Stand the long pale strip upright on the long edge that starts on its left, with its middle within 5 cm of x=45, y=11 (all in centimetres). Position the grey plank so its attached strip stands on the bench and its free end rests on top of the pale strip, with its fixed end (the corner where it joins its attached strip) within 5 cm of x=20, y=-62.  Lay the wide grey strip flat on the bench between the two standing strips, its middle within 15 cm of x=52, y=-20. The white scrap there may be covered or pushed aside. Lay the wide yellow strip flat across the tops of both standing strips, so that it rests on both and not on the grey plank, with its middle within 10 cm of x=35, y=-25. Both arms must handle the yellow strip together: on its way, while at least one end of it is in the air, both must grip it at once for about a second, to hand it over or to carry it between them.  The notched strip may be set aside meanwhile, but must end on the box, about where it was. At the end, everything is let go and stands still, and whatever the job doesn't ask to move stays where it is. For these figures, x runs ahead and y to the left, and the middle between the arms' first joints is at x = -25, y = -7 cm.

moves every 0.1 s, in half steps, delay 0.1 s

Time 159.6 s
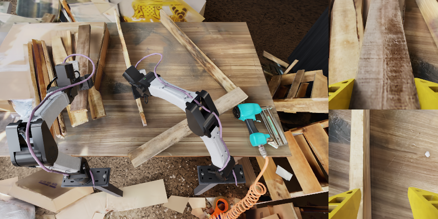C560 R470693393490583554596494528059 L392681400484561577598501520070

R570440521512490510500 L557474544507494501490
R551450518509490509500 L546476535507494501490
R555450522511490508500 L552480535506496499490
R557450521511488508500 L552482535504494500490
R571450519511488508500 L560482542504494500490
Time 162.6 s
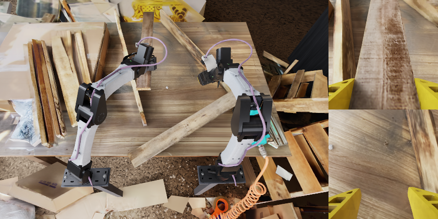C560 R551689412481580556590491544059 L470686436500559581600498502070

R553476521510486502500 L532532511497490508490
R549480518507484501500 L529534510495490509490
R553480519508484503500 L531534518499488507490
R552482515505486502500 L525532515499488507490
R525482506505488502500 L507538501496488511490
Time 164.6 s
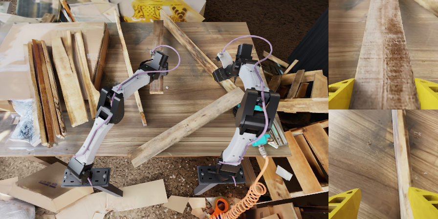C560 R567687417475577558586490550059 L483703441499561580600499501070

R502496499 L488504499503492505490
R502496499 L490504498500494504490
R500496500 L493504499
R500496500 L497506499
L499506498
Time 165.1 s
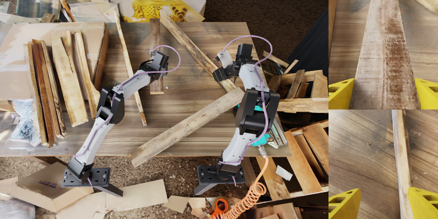C560 R567687417475577558586490550059 L482702441495559581600501506070

L499506498
L501504497
hold
hold
hold
hold
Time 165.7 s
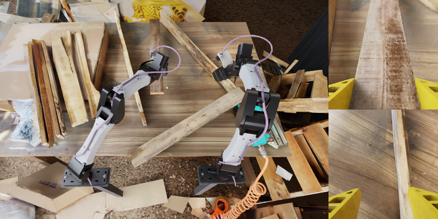C560 R567686417475577559586489550059 L482703441494560580600502506070

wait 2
L503496501
L503496501
L503496501
L503494501
L502494504
L503494501
L503496501
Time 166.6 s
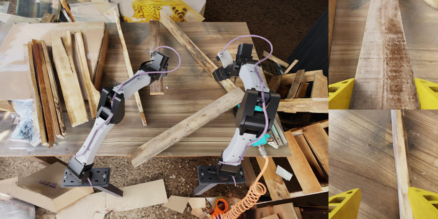C560 R567686417476577559586489550059 L482704441494560580600502506070

L501498502
hold
L500524500504502498490
L498548501506500499490
L496568500509500500490
L496558500509500500490
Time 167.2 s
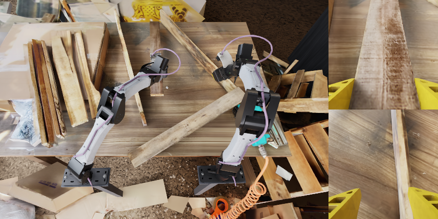C560 R567686417476577559586489550059 L481710441494560580600502506070

L499524507513500498490
L501518506510500497490
L498524505507500501490
L497528504
L496536500
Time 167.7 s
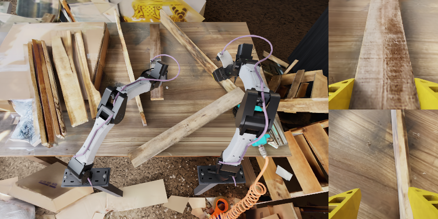C560 R567686417476577559586489550059 L482715441495557582600500506070

L495540498
L494542496497500504490
L494536496
L494534496
L494536496
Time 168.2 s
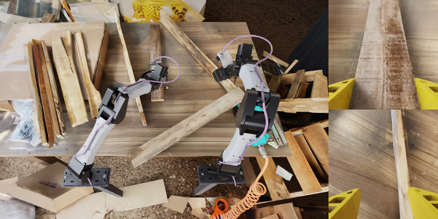C560 R567686417476577559586489550059 L482718442495557582600500506070

L493542495495500503490
L493540495495500504490
L492536493494500505490
L492534493494500505526
L491534491494500505526
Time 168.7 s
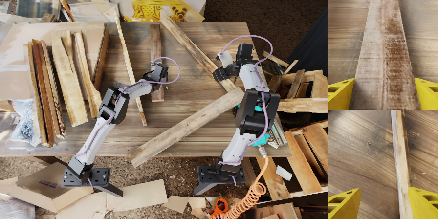C560 R567686417476577559586489550060 L482720442496556583600499506070

L491534491494500505523
L488546484486502509500
L489552481483504511500
L488552479483504511500
L489548481484502508500
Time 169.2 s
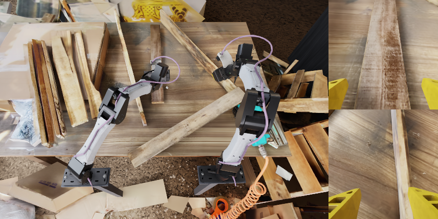C560 R567686417476577559586489550060 L482718443496553585600497507094

L490544485486502507500
L495532489489502505500
L497520495495502503500
L499510498
hold
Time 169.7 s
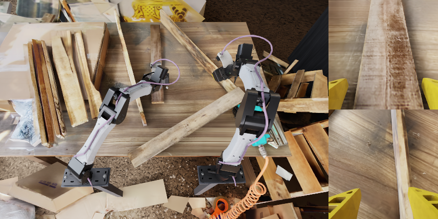C560 R567686417476577559586489550060 L481723441494558581600502506094

L501496502
L501496502
L501494502
L502494504
L502492504
L502492504
L502492504
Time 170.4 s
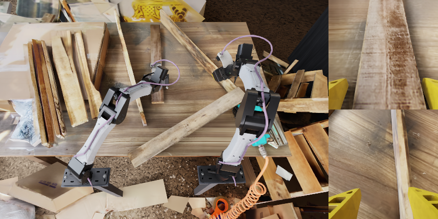C560 R567686417476577559586489550060 L481724440495558581600502505094

L502494504
L501494502
L501496502
R512506503 L501466502
R522510505 L500436500
R528512507 L498420501
R532516511 L504390494500504500500
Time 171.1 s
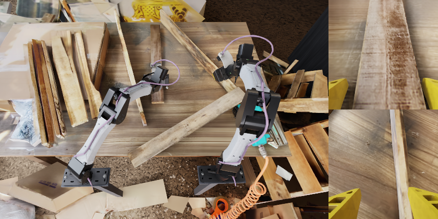C560 R569686417476577559587489549060 L481724440494559580600503505094

R529522515 L507364488499506498500
R526524516500494500500 L509350482501508497500
R526518521500494500500 L513340472501512497500
R527510523503492501500 L516350459497518499500
R528508522504492500500 L520364446494522501500
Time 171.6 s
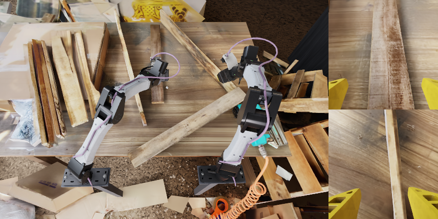C560 R575690417478578558587489548060 L481710438496561579600504502094

R519510515503494501500 L517402452494518501500
R518514514501494502500 L519424438489520505500
R520514519501494502500 L516440423486524507500
R525514519501494502500 L515446417483526511500
R520512515501494502500 L520444408484528508500
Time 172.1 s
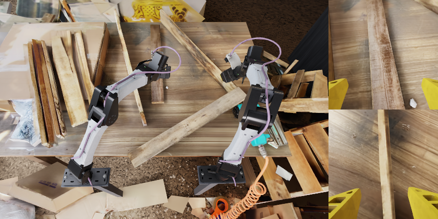C560 R580691419478578559587488548060 L484696428504566575599507489094

R507508510501494502500 L523442405487530504500
R498506510501494502500 L520454399485530505500
R497504508501494502500 L521460396485532505500
R497504508501494502500 L524464397485532505500
R497504508501494502500 L523468396484532508500
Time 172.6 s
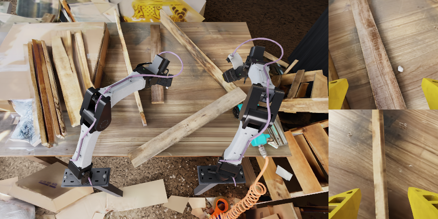C560 R582692420478578559587488548060 L488693413513573567596509472094

R497506508 L523466396484532508500
R499506503 L520468395483532506500
L517470394483532506500
L515470393483532506500
L514470391483532506500
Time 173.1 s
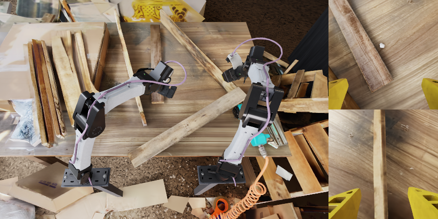C560 R581693421476577559586489550060 L493691396521580556588510454094

L514472391483532506500
L513474389482532509500
L511474390482532509500
L509476391482532509500
L506482388480530510500
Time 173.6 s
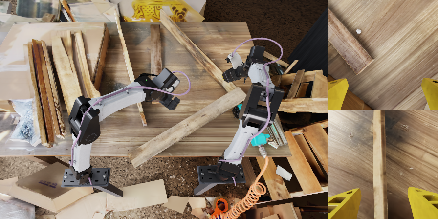C560 R581692421476577559586489550060 L498690378527586543577508436094

L506486388480530510500
L505490391479530508500
L501502393481528507500
L500510395483524506500
L501512402487520504500
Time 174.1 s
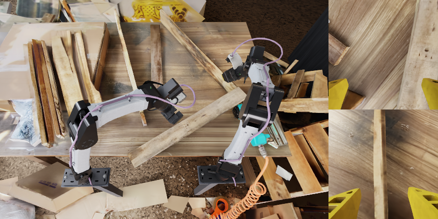C560 R581693421475577559586489550060 L502694359528592527562505422094

L500500427490514503500
L500494440493512499500
L501490451495510498500
L500492453495508498500
L503490456496508497500
